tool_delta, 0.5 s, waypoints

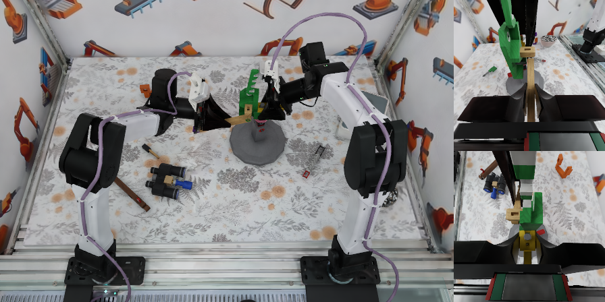R 103 782 583, -85 52 7, 8 0 100, 34. L 7 800 561, 99 7 -7, -7 0 -100, 15. Camera 948, 1 87 50, 100 -1 0

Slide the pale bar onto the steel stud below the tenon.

R500500500500500500466 L498492499501500499485
